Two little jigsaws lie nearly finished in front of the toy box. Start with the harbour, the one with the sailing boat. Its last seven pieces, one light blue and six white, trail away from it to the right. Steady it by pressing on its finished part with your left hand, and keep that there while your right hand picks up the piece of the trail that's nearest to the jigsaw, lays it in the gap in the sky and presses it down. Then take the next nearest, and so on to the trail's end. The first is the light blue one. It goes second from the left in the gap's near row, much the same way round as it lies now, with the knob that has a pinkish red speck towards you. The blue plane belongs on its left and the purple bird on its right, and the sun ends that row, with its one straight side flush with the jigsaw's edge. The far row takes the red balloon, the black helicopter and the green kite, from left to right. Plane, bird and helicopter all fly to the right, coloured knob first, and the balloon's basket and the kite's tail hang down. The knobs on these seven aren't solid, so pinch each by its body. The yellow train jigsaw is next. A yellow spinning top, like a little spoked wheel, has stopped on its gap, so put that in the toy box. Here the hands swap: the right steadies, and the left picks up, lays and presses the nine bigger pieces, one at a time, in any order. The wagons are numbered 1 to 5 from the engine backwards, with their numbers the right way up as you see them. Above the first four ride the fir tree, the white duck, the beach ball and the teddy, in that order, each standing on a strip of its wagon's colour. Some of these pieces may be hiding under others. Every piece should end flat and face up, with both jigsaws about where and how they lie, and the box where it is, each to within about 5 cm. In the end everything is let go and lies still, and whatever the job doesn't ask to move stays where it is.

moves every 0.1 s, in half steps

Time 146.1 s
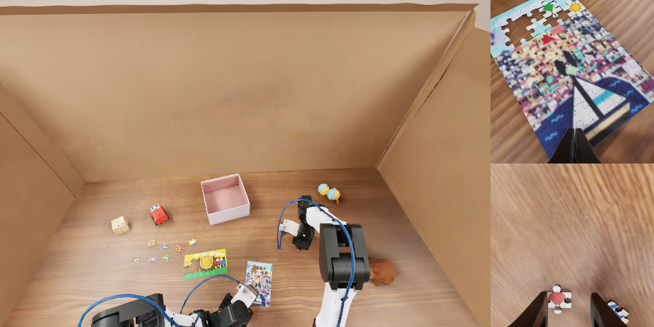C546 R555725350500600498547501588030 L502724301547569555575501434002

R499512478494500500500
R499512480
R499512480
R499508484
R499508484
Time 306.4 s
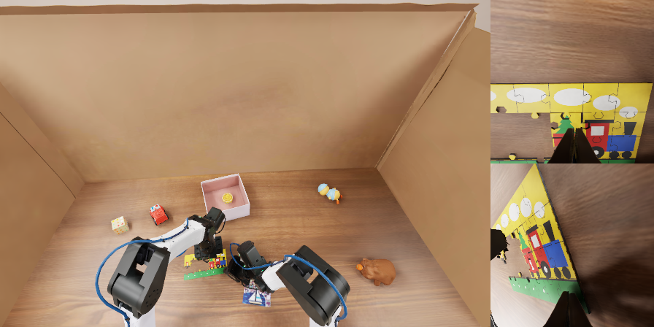C546 R478725325429567521564574478001 L465721338502600502598497518002

R504508498
R504508498
R504508498 L494490502500496500500
R504508498 L490480503500492500500
R504508498 L457466514500470500538
R504508498 L431458524500450500538
R504508498 L396460537500424500518
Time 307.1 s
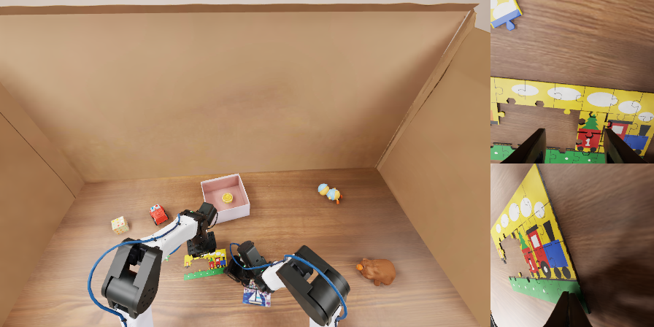C546 R478725325429567521564574478001 L456717340501600500594499534039

R504508498 L378470542502410500500
R504508498 L368484539500404500500
R504508498 L364492535498402500500
R504508498 L368508531496404500500
R504508498 L370526527494404500500
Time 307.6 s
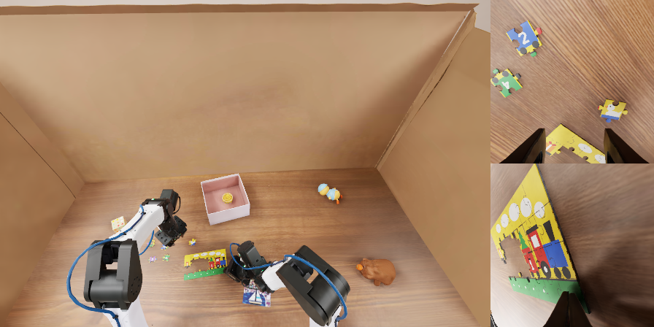C546 R478725325429567521564574478001 L427711349501600504555496583040

R504508498 L393550510490418497500
R504508498 L414558499488430497500
R504508498 L452556491490454497500
R504508498 L478550491494474500500
R504508498 L498538492496488500500
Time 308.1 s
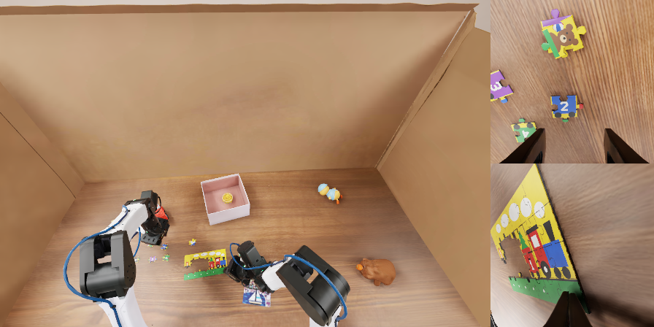C546 R478725325429567521564574478001 L412716350501600502523498597040

R504508498 L505536484490494499500
R504508498 L505536478488496497500
R504508498 L505536480490496497500
R504508498 L505536480490496497500
R504508498 L505536480488496497500
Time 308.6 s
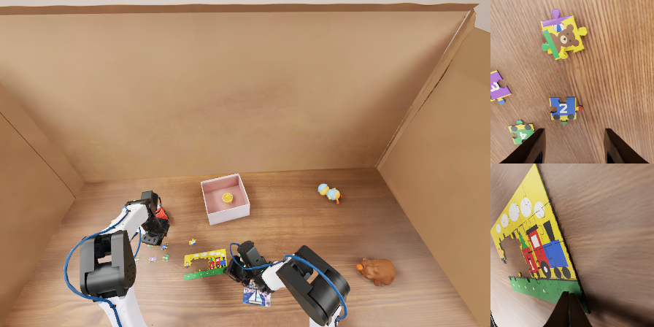C546 R478725325429567521564574478001 L412718350501600502521498598040

R504508498 L505530482490498499500
R504508498 L503520488494498500500
R504508498 L502508494
R504508498
R504508498
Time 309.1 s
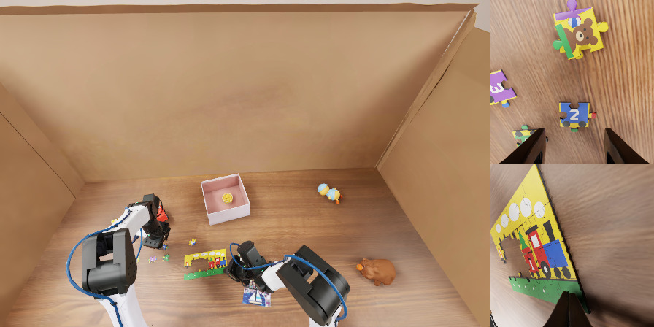C546 R478725325429567521564574478001 L412721348501600498520501598040

R504508498
R504508498
R504508498 L502510502
R504508498 L502518502
R504508498 L502520500
R504508498 L504518498
R504508498 L504514500
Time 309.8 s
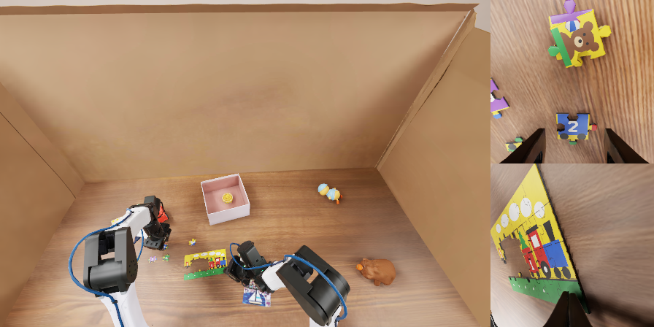C546 R478725325429567521564574478001 L412724349501600499519501598040

R504508498 L504510500
R504508498 L504508498
R504508498 L504506500
R504508498 L504506500
R504508498 L502510498
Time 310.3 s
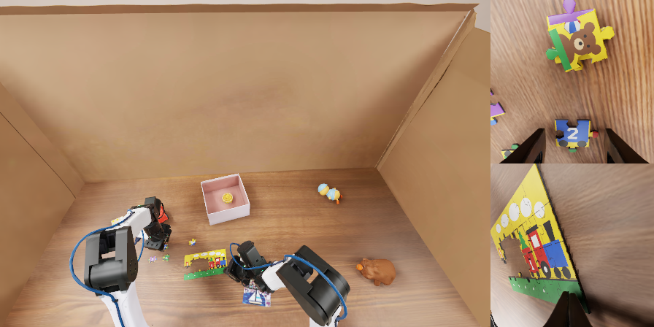C546 R478725325429567521564574478001 L412725349501600499519501598040

R504508498 L502512498498502500500
R504508498 L504508498
R504508498 L504506498
R504508498 L504506498
R504508498 L502506498
R504508498 L502506498
R504508498 L504506498
R504508498 L504506498
R504508498 L504506498
R504508498 L502506498
R504508498 L502506498
R504508498 L504506498
R504508498 L504506498
R504508498 L504506498
R504508498 L502506498498502500487
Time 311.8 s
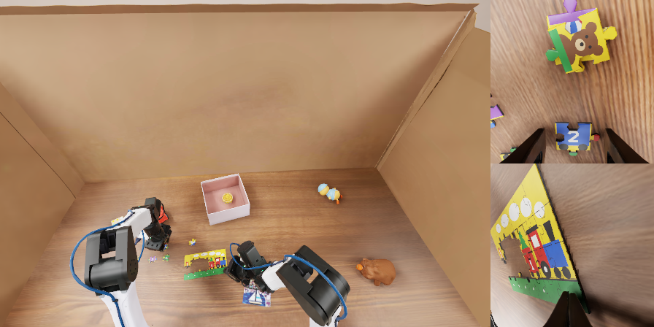C546 R478725325429567521564574478001 L412726349501600499519501598037

R504508498 L502506498498502500487
R504508498 L504506496498502500493
R504508498 L504504496
R504508498 L502504494
R504508498 L500504494
R504508498 L500492500500502500500
R504508498 L500478504504502500500
R504508498 L508466502506508500500
R504508498 L518452499506516500500
R504508498 L557440483506546498500
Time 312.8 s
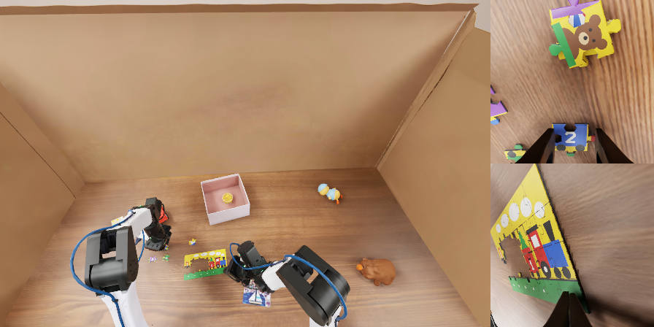C546 R478725325429567521564574478001 L414726347501600496523503597027

R504508498 L591430475510572497500
R504508498 L614428470512592493500
R504508498 L620436470513598491500
R504508498 L622450466511602489500
R504508498 L624458462509602486500
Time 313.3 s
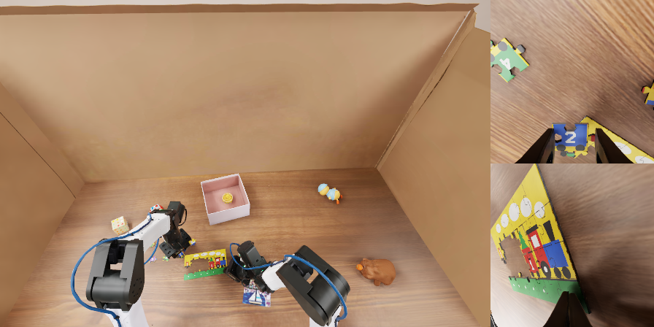C546 R478725325429567521564574478001 L436720338501600494573503568027

R504508498 L622462462509600486500
R504508498 L618466464509598484500
R504508498 L591470475511576485500
R504508498 L569474484509554486500
R504508498 L544480496511532489500
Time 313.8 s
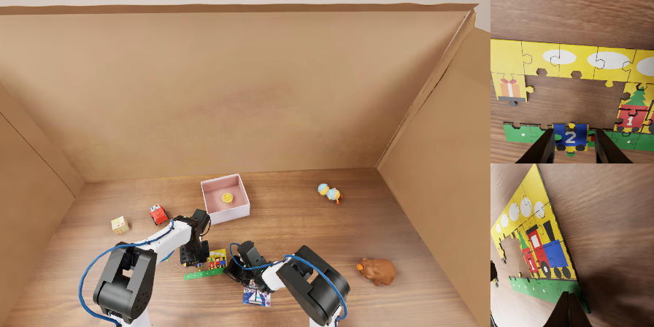C546 R478725325429567521564574478001 L453720329501600491597501525027

R504508498 L530488506512516493500
R504508498 L526490507512508493500
R504508498 L522488509510504495500
R504508498 L517484511510502495500
R504508498 L515484513510502495500
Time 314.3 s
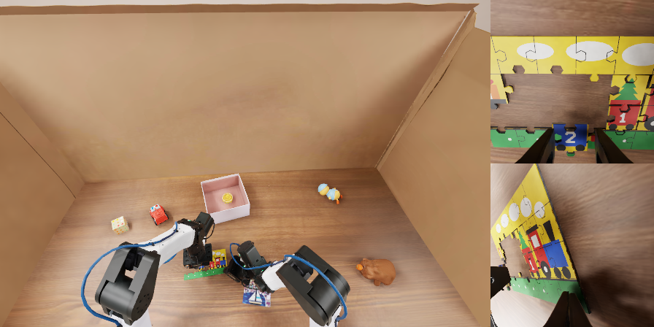C546 R478725325429567521564574478001 L456722328501600492598501519027

R504508498 L513484513510502495500
R504508498 L511482513508500494500
R504508498 L511480513508500494500
R504508498 L511480513508500494500
R504508498 L511480513508500494500
R504508498 L511480513508500494500
R504508498 L511480513508500494500
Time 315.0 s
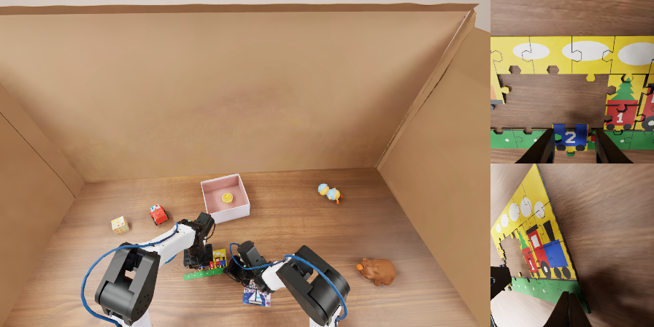C546 R478725325429567521564574478001 L456721328501600494598500518027

R504508498 L509484511506500494500
R504508498 L508488508504500496500
R504508498 L506494506
R504508498 L504496506
R504508498 L504496506
R504508498 L504496506
R504508498 L504496506
R504508498 L502496506
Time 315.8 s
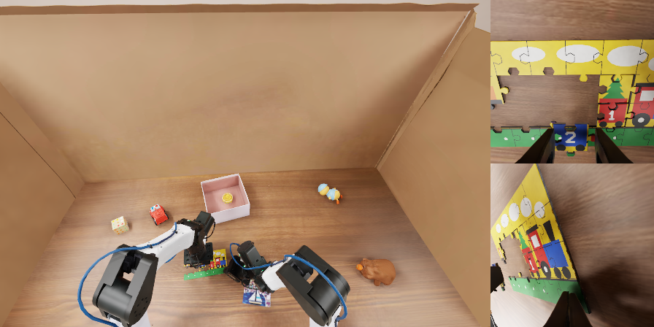C546 R478725325429567521564574478001 L457720329502600496598498518027

R504508498 L502498504
R504508498 L500498502
R504508498
R504508498
R504508498 L504506500
R504508498 L508512500502500502500
R504508498 L508512498
R504508498 L504518492
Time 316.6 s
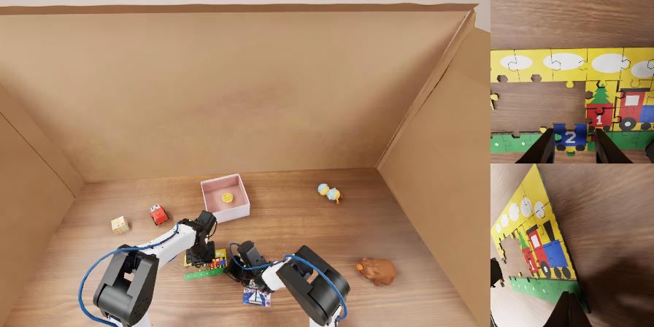C546 R478725325429567521564574478001 L459720331504600499598497518027

R504508498 L499522490496498506500
R504508498 L497526486496498508500
R504508498 L497530484494498508500
R504508498 L493534482493500510500
R504508498 L489536479491500510500
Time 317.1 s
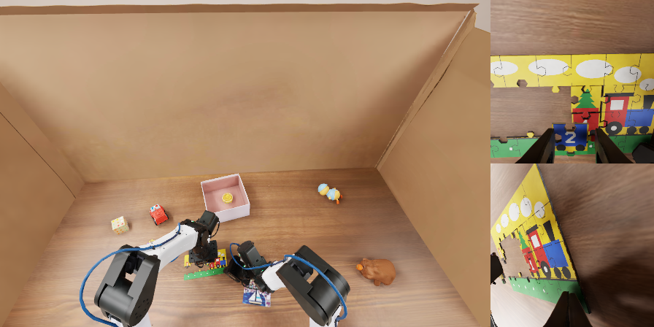C546 R478725325429567521564574478001 L462720332505600502598495518027

R504508498 L485538475491500512500
R504508498 L481540473489500511500
R504508498 L481540471487500511500
R504508498 L479538473487500511500
R504508498 L479538473487500511500
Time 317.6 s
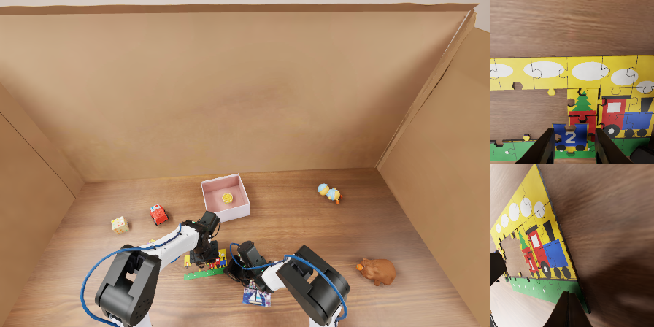C546 R478725325429567521564574478001 L462720333505600503598495518027

R504508498 L481536473487500511500
R504508498 L481536473489500511500
R504508498 L483528477491500510500
R504508498 L491516487496500506500
R504508498 L496506498
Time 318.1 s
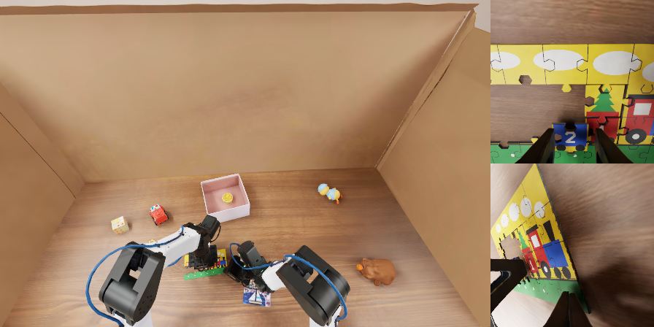C546 R478725325429567521564574478001 L460724329500600498598500518027

R504508498 L498502498
R504508498
R504508498
R504508498
R504508498
R504508498
R504508498
R504508498 L500490506498500498500
R504508498 L497480512498500496500
R504508498 L493468512498500492500
R504508498 L495458516501500490500
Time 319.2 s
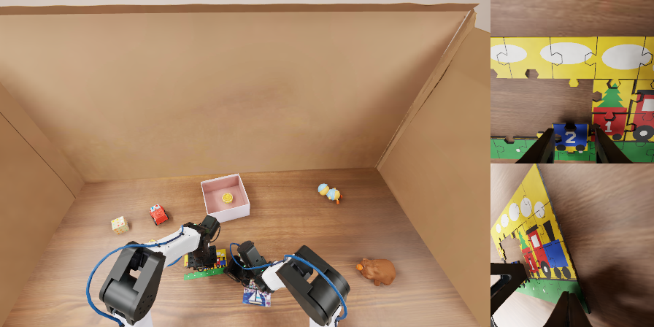C546 R478725325429567521564574478001 L459724328499600496598502518027

R504508498 L497462518503500490500
R504508498 L501466520507500490500
R504508498 L507474520509502490500
R504508498 L509480518508502492500
R504508498 L509486515506502494500
R504508498 L509492513508500496500
R504508498 L511496513508500496500
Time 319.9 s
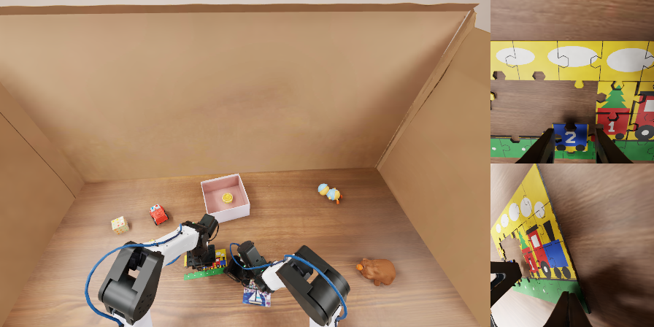C546 R478725325429567521564574478001 L458724329500600496598501519027

R504508498 L508500506
R504508498 L506502500
R504508498 L504502498502500500500
R504508498 L504502498
R504508498
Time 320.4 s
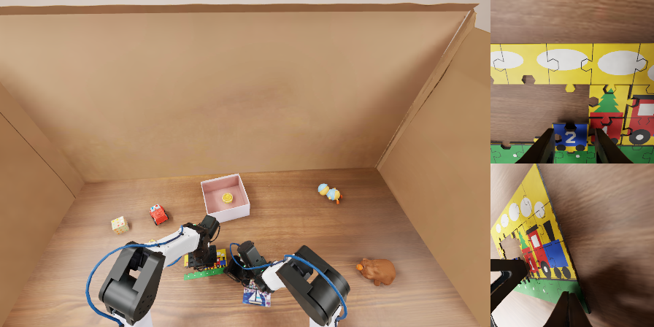C546 R478725325429567521564574478001 L460725329500600498598500518027

R504508498 L502500502
R504508498 L500500502
R504508498
R504508498
R504508498
R504508498
R504508498
R504508498
R504508498
R504508498
R504508498
R504508498
R504508498
R504508498
R504508498
R504508498 L500500500500500500507
R504508498 L500500500500500500507
R504508498
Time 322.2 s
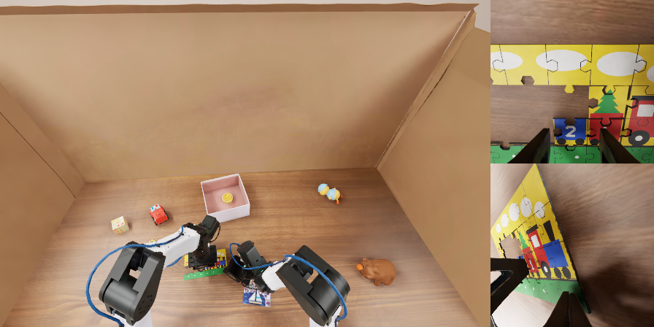C546 R478725325429567521564574478001 L460725329500600498598500518034

R504508498
R504508498 L502494502
R504508498 L502488504504500498500
R504508498 L502488506
R504508498 L502488504
R504508498 L502488504
R504508498 L502488504
R504508498 L502488504
R504508498 L502488504
R504508498 L502488504
R504508498 L502490504
R504508498 L502492502
R504508498
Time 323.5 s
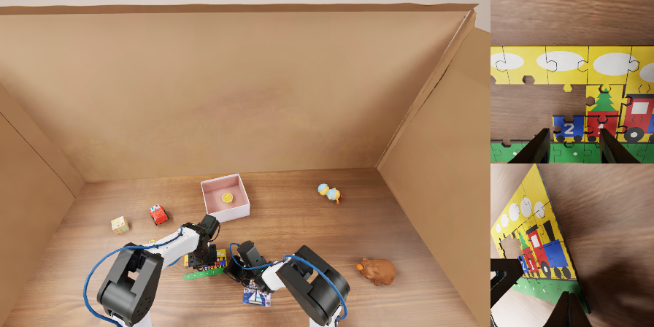C546 R478725325429567521564574478001 L460723330501600500598499518034

R504508498
R504508498
R504508498
R504508498 L500500500500500500472
R504508498 L500500500500500500472
R504508498 L500500500500500500489
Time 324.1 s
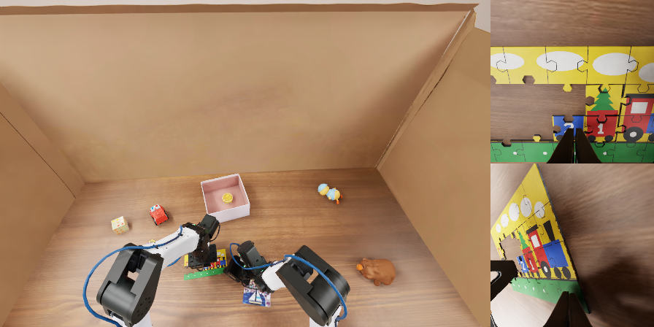C546 R478725325429567521564574478001 L460723330501600500598499518003

R504508498
R504508498
R504508498
R504508498 L496506498
R504508498 L494510494498498502500
R504508498 L492514494
R504508498 L494514494496500502500
R504508498 L494516494494500504500
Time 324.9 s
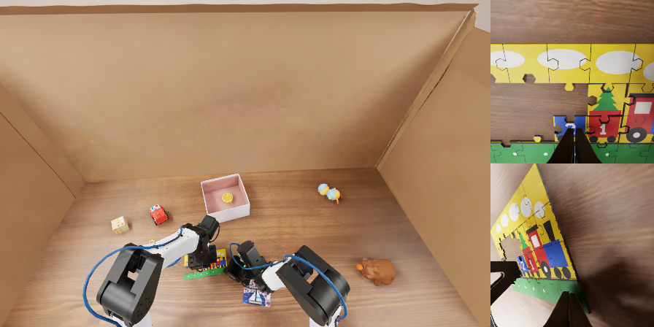C546 R478725325429567521564574478001 L460724329501600500598499519003

R504508498 L492520492492500504500
R504508498 L492522492492500504500
R504508498 L493526490490500503500
R504508498 L493528490490500503500
R504508498 L493526490490500503500
R504508498 L493522490492500504500
R504508498 L494520492492500504500
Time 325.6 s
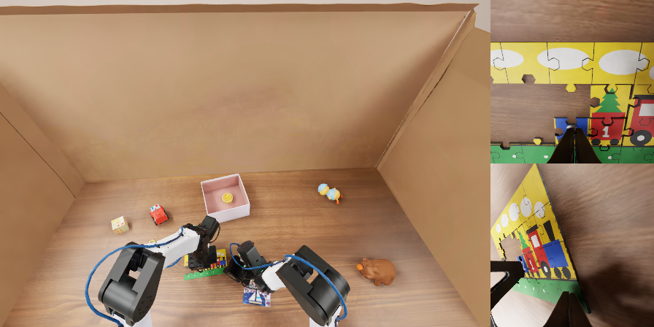C546 R478725325429567521564574478001 L459725329500600498598500519003

R504508498 L494520492492500504500
R504508498 L492520492492500504500
R504508498 L496504500498500500500
R504508498 L502482508506500498500
R504508498 L503474510508500496500
R504508498 L503468512512500497500
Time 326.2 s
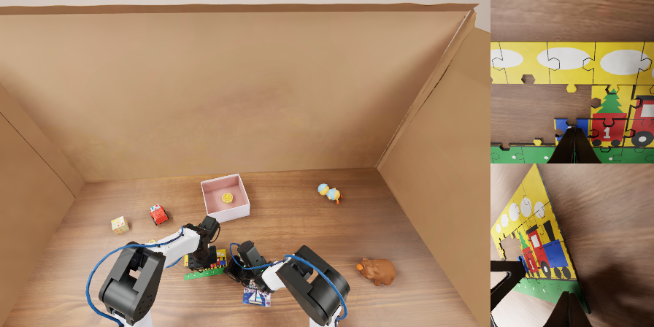C546 R478725325429567521564574478001 L459725329500600498598500519003

R504508498 L503470512510500497500
R504508498 L502478508508500496500
R504508498 L500486506
R504508498 L500488504
R504508498 L502488504
R504508498 L502488504
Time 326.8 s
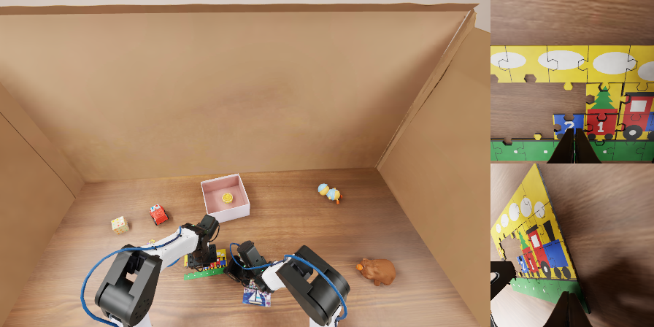C546 R478725325429567521564574478001 L460723330501600501598499519003

R504508498 L500490504
R504508498 L500494502
R504508498
R504508498
R504508498
R504508498
R504508498
R504508498 L498492502
R504508498 L496482506500498500500
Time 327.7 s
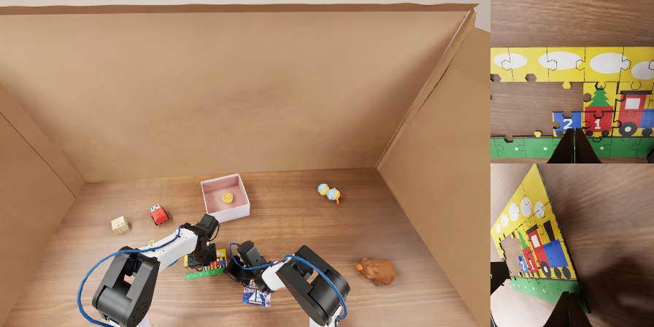C546 R478725325429567521564574478001 L460721330502600503598498519003

R504508498 L483468527498484500540
R504508498 L469456552498472500540
R504508498 L455456590502456500522
R504508498 L447472603498446500500
R504508498 L435500599492442502500
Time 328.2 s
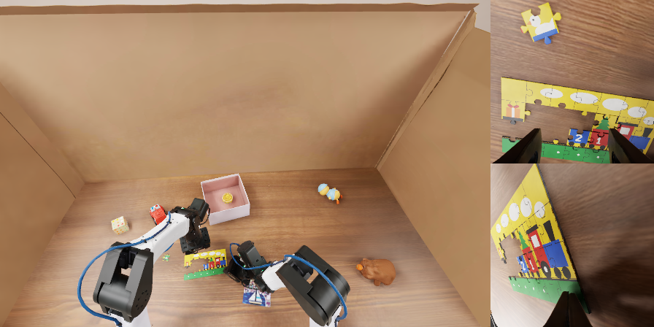C546 R478725325429567521564574478002 L451713342501600502592498539045

R506508498 L431516597492442502500
R504508498 L442532575494450500500
R504508498 L453544554496458500500
R504508498 L473544523494474500500
R504508498 L487538511496484500500
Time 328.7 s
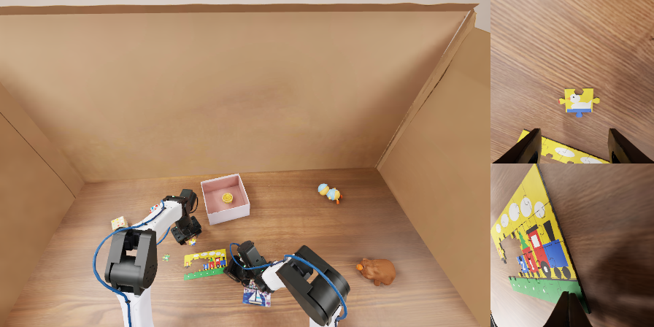C546 R478725325429567521564574478002 L441718352501600498579501561045

R506508498 L495526510500490500500
R504508498 L498522506498494500500
R504508498 L496522498494494502500
R504508498 L496522496494496502500
R504508498 L496522496494496502500
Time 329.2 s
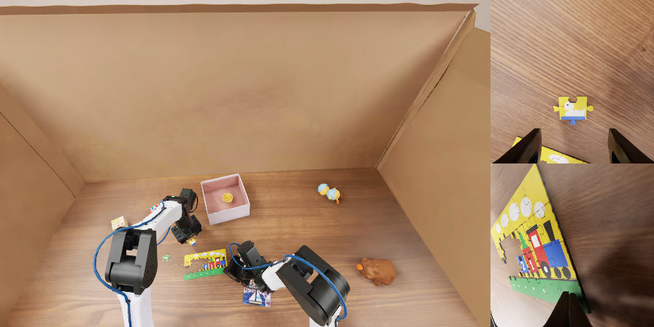C546 R478725325429567521564574478002 L441718354501600501578499563045

R504508498 L496522496494496502500
R504508498 L496520496494496502500
R504508498 L496512498
R504508498 L496504502
R504508498 L496500504
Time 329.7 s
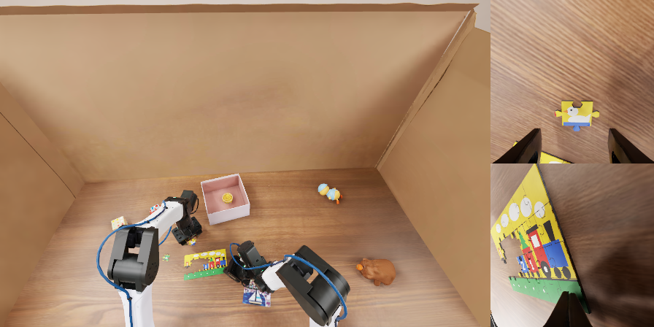C546 R478725325429567521564574478002 L441721353501600498577501564045

R504508498
R504508498
R504508498 L500496504
R504508498 L500496504
R504508498 L500496504
R504508498 L502496504
R504508498 L502496504
R504508498 L502496502
R504508498 L500498500
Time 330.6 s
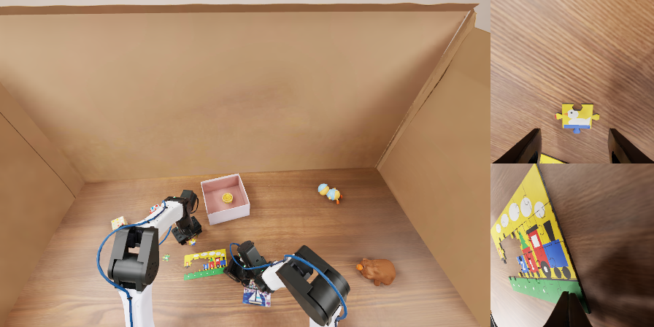C546 R478725325429567521564574478002 L441721354500600498576501564045

R504508498
R504508498
R504508498 L500508500
R504508498 L502516500
R504508498 L502518500
R504508498 L500522498
R504508498 L500524496
R504508498 L500522494
